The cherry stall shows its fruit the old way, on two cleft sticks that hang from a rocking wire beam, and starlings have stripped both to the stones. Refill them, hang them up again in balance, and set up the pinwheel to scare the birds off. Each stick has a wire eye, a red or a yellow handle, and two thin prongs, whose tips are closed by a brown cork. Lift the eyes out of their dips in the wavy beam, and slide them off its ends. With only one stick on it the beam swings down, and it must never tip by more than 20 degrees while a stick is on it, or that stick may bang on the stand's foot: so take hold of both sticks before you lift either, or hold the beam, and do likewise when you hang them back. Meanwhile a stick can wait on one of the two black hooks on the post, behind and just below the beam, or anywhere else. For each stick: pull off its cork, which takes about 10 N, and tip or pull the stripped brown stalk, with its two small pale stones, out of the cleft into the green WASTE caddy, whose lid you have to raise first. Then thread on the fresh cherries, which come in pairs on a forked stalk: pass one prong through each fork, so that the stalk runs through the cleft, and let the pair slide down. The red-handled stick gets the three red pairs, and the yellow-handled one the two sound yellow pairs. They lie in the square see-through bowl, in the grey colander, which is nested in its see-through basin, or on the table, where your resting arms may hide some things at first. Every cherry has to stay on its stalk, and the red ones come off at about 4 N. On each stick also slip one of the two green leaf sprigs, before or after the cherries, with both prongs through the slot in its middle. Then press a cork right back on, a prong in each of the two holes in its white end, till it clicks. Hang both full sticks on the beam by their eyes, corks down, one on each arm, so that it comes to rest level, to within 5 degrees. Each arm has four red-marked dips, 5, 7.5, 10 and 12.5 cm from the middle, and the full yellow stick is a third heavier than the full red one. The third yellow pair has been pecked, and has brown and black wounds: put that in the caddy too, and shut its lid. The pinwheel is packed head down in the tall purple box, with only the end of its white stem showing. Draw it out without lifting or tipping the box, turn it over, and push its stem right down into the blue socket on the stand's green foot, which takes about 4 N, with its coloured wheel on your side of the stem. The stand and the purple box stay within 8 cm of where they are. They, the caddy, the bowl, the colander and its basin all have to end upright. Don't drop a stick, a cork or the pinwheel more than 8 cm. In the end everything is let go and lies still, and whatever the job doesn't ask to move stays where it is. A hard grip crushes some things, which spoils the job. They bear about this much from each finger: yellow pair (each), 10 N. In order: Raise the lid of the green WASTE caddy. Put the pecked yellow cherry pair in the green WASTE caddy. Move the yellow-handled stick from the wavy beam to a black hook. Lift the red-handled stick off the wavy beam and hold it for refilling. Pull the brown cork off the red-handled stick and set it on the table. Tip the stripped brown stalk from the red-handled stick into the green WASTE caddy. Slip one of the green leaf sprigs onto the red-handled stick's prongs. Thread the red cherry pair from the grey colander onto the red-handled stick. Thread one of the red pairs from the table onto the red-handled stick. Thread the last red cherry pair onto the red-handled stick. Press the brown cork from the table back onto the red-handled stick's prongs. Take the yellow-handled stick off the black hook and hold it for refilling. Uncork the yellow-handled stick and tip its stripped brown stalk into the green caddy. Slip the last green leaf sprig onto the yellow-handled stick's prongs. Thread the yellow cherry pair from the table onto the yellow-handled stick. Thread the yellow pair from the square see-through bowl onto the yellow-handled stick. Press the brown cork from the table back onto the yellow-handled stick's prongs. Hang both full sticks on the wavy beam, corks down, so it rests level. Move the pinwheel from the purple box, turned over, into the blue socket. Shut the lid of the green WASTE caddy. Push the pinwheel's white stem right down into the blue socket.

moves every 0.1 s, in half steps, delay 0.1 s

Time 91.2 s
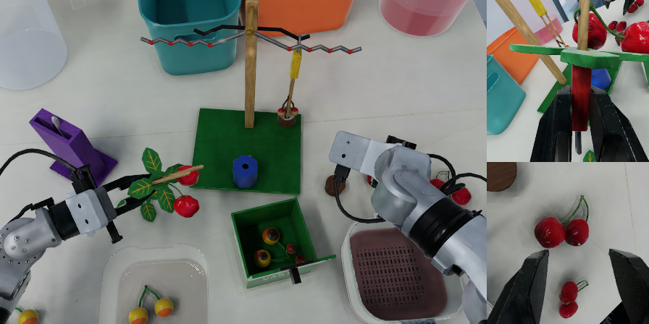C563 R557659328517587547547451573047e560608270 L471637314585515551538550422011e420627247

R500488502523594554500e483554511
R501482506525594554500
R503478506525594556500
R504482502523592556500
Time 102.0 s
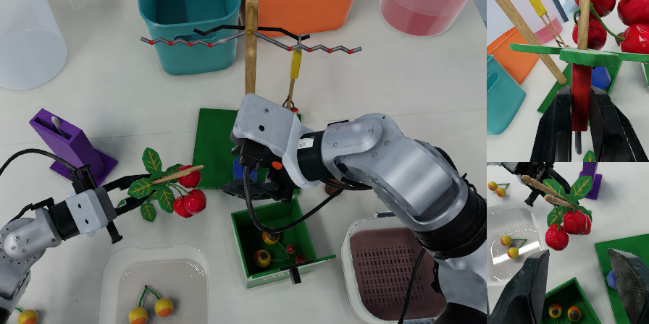C563 R496618305424562517524503597046e557603273 L471637314585515551538550422011e420627247

hold
hold
hold
hold
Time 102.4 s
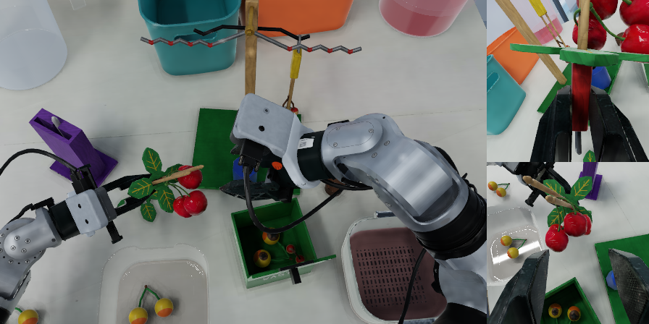C563 R496618305424562517523502597047e558601272 L471637314585515551538550422011e420627247

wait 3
R527462488
R554424475500502500500
R576450485496518500500
R576500501488532501500
R554522507490526503500
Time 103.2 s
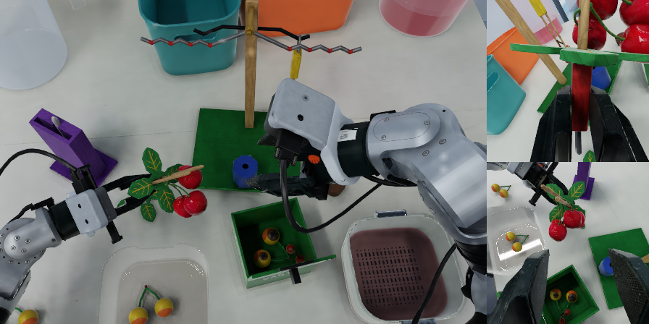C563 R507610303426563523532503595047e562597267 L471637314585515551538550422011e420627247

R549522510494528503500
R555530517494534501500
R547524514494528501500
R549524514494530501500e521496464
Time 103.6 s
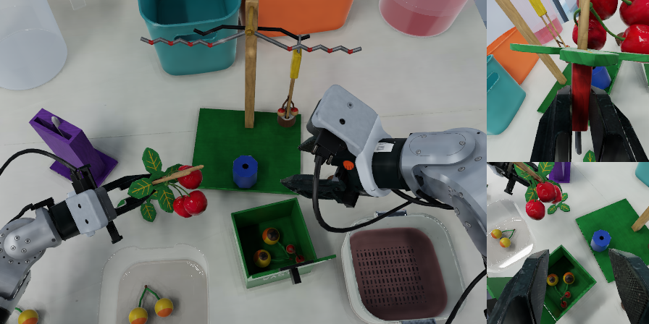C563 R516615305431564533548507587047e566599261 L471637314585515551538550422011e420627247

R556530519494534501500e522494458
R549530516494530503500
R545532516492528503500
R556530519494534503500
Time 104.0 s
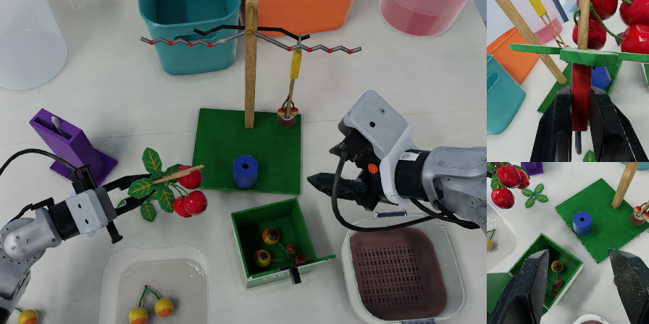C563 R524620308437565542563510577047e569599255 L471637314585515551538550422011e420627247

R551524517496530504500
R551522519496532504500
R556524521496534504500
R551524519496530502500
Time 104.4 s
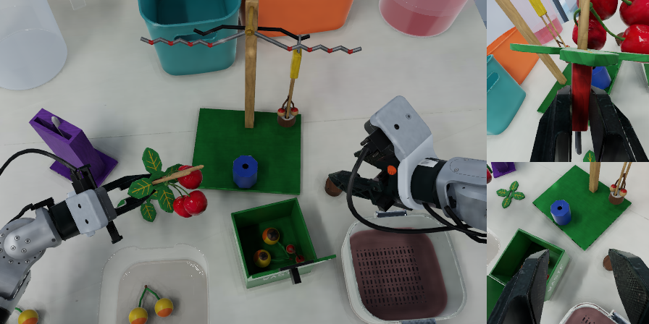C563 R533626311447567551577514562047e571598251 L471637314585515551538550422011e420627247

R553524519496532502500
R558528521496536502500
R555526517496532502500
R557526517496534502500
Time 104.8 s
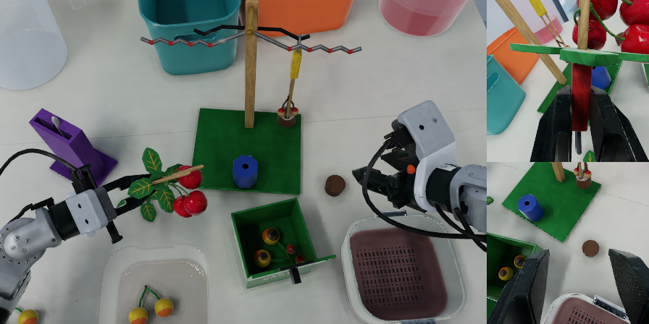C563 R542631314458569559588516545047e572598249 L471637314585515551538550422011e420627247

R564532520492540501500
R553528515494532501500e504520504
R549528512492534501500e503526506
R551524513492538501500
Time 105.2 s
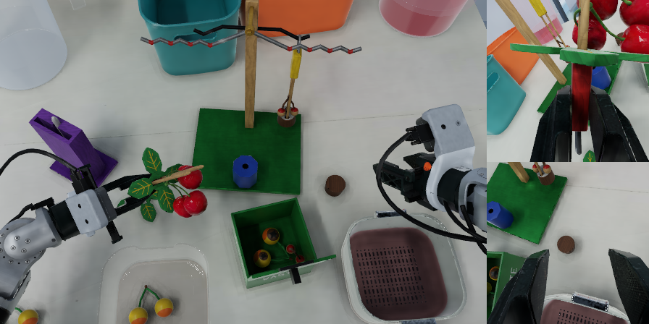C563 R550637317468572562594518528047e572600249 L471637314585515551538550422011e420627247

R559520517492546501500
R557528513490548501500
R551530509490548501500
R548530506488548501500e492566525
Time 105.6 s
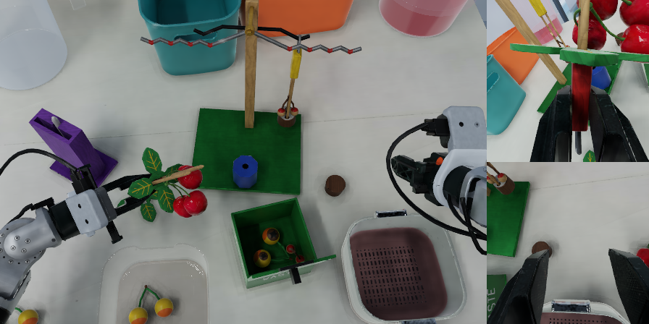C563 R558641321486574565598517501047e571606252 L471637314585515551538550422011e420627247

R545522508490548503500
R550516507490550501500
R552512505490550497500e471554535
R546518502490548499500
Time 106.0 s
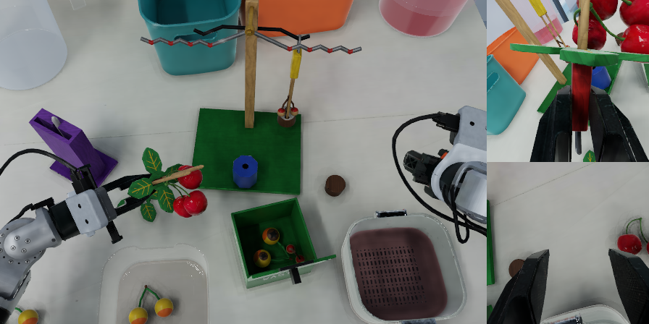C563 R564645324503578562594519472047e568616258 L471637314585515551538550422011e420627247

R550518501488548497500
R548520502488550497500
R540522504488548499500e471518532
R540528502486548499500e467516533
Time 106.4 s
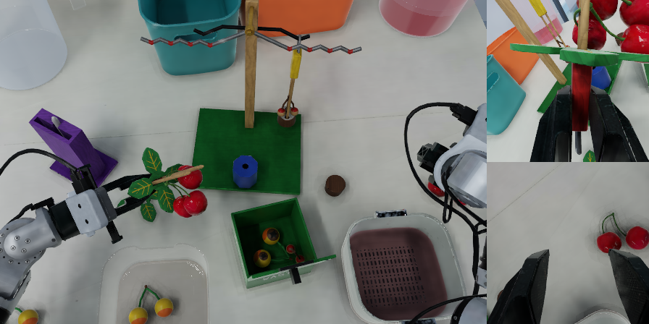C563 R571648327521582553580517443047e563620264 L471637314585515551538550422011e420627247

R542526500488548499500
R548522498488550497500
R532518499490532497500
R522522498490520495500
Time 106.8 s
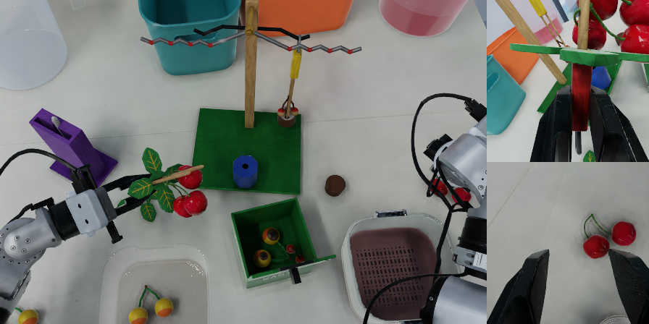C563 R577651328531585543564515425047e559621268 L471637314585515551538550422011e420627247

R514526495492512495500
R510524499496510496500
R508520501496508496500
R508518501496508496500
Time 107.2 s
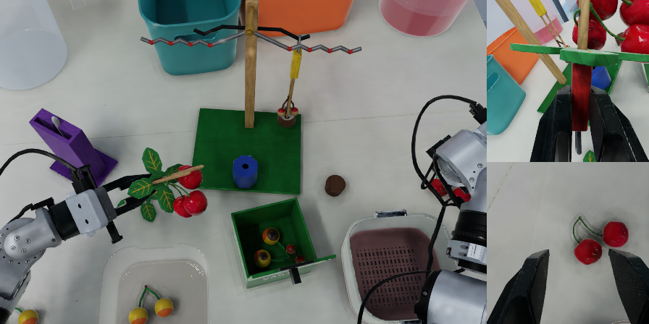C563 R579655328535585538558512420047e558621269 L471637314585515551538550422011e420627247

R508518501496508496500
R506516503496506496500
R506512501496504496500
R504506500
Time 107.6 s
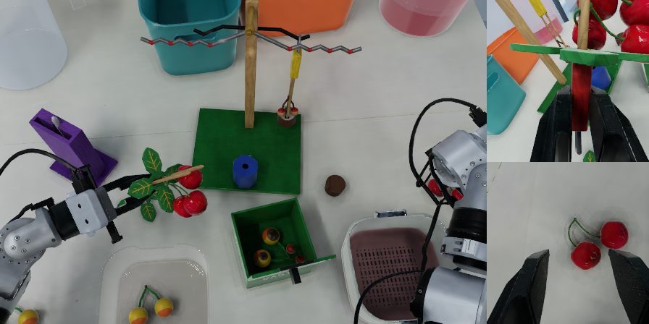C563 R580657328537586535554511416047e557620270 L471637314585515551538550422011e420627247

hold
hold
hold
hold
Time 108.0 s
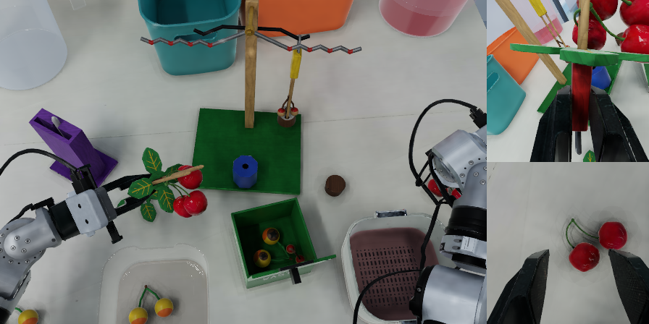C563 R581658328538586534553510416047e557620270 L471637314585515551538550422011e420627247

hold
hold
hold
hold
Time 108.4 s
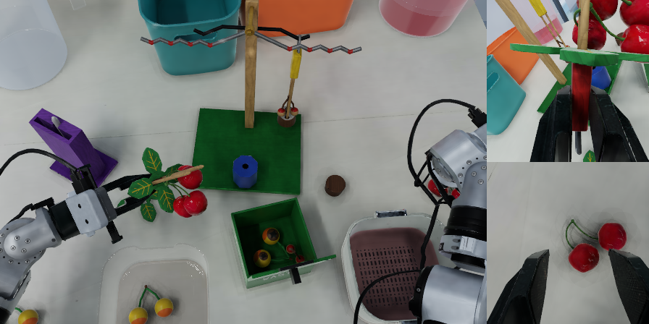C563 R581658328538586534554509416047e557621270 L471637314585515551538550422011e420627247

hold
R499530494498498502500
R497560488493498505500
R497562486493498505500
R501558488494500503500
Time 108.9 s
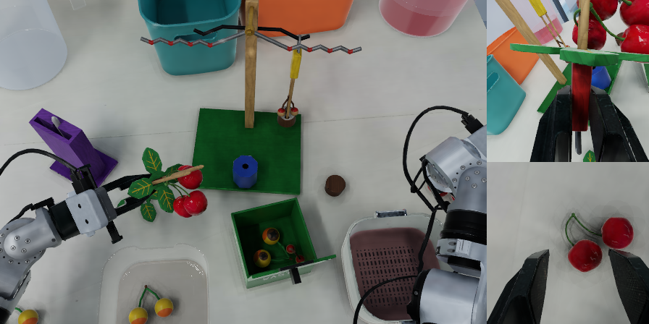C563 R580664327536587533556509417047e556622270 L471637314585515551538550422011e420627247

R503556492
R505542492496502500495
R507522493498502498495
R507508493498502498494
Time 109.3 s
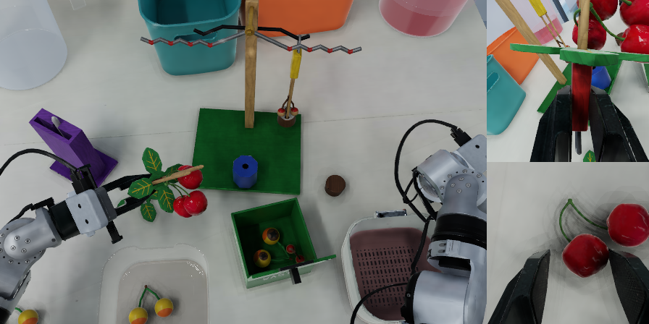C563 R580671327535588533556508417043e556623270 L471637314585515551538550422011e420627247

R502506496500500500494
R502504496498502500494
R502504496498502500494
R503504494498502500494
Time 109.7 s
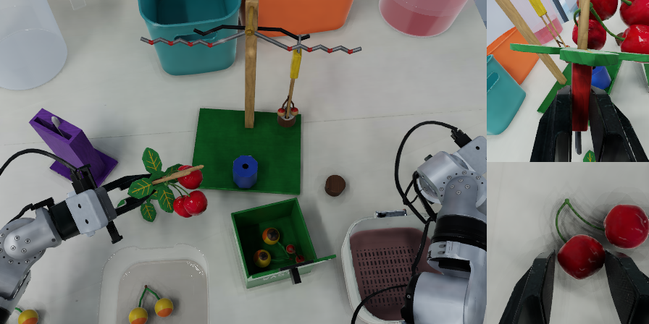C563 R580671326536588532555508417035e556624270 L471637314585515551538550422011e420627247

R500502498500500500494
R500500500500500500494
R500500500500500502494
R500500500500500502494
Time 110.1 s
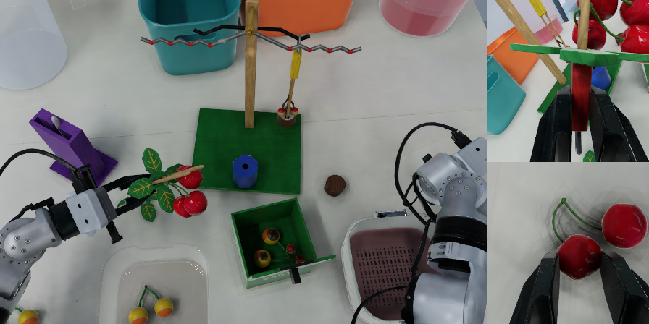C563 R580672326536588532555508417026e556624270 L471637314585515551538550422011e420627247

R500500500500500500494
R500498500500500500494
R500498500500500500494
R500500500500500500495
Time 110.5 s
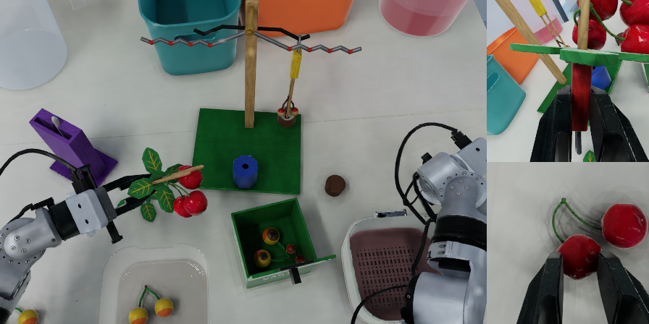C563 R580672326536588532555508417023e556624270 L471637314585515551538550422011e420627247

R502500500500500500495
R500450500502498500507
R500402500502494500500
R492396501510478501500
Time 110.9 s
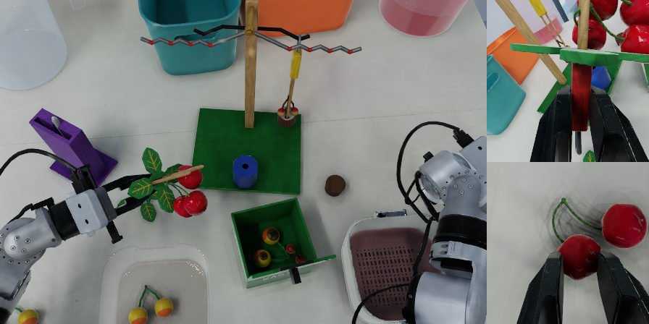C563 R581664326536587532556507417023e557623269 L471637314585515551538550422011e420627247

R484426497512464503500
R478458496514454503500
R478468498514452503500
R476478498516452503500e518506476
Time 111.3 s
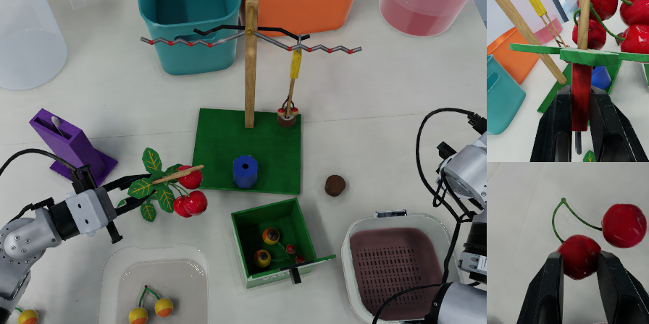C563 R579655324527585545573512433023e562621265 L471637314585515551538550422011e420627247

R478480496516452505500e518502476
R482480494516452503500
R485480493514454501500
R483482492514454501500
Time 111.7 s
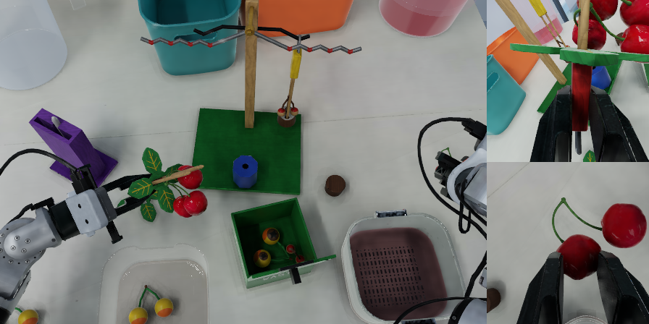C563 R575652323509581558589520458023e566620260 L471637314585515551538550422011e420627247

R479484492514454501500
R479482490512454501500
R475478492514454501500
R471474489514454501500
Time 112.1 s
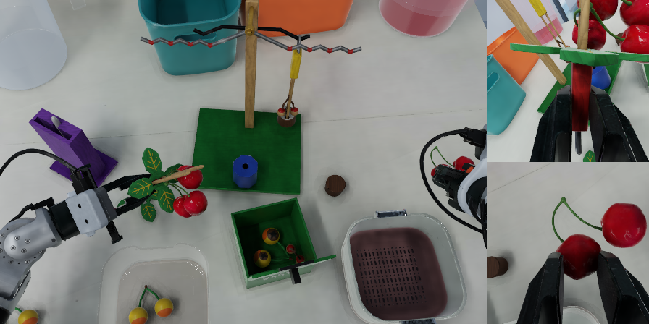C563 R571649320491577564596523486023e570617254 L471637314585515551538550422011e420627247

R467472489516454501500
R455462488516454501500
R445454487518454502500
R423440483518454504500
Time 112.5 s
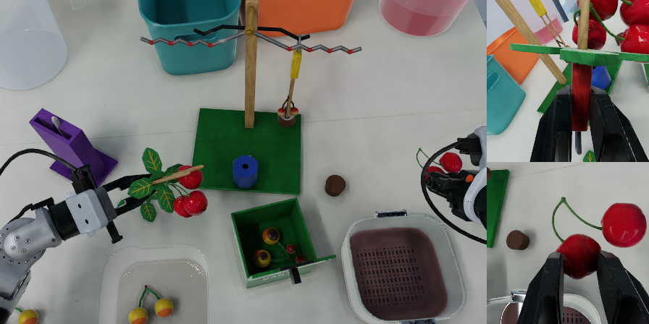C563 R564645316472572563596524515023e572612249 L471637314585515551538550422011e420627247

R407424482520454504500
R393414480520454504500
R388416474518454506500
R388418472516456505500
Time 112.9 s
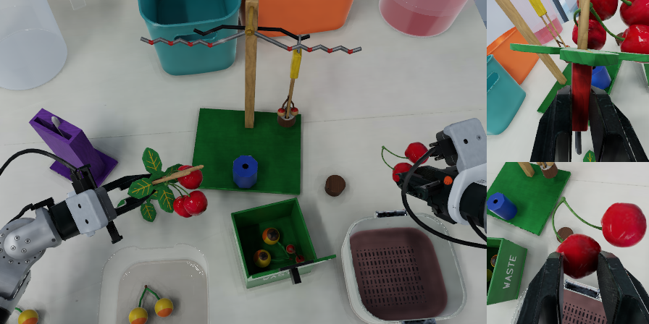C563 R548633312454566560587521544023e573608248 L471637314585515551538550422011e420627247

R390418470514456505500
R392424468512456503500e493454515
R395436466508456503500e488458523
R395442466508456503500
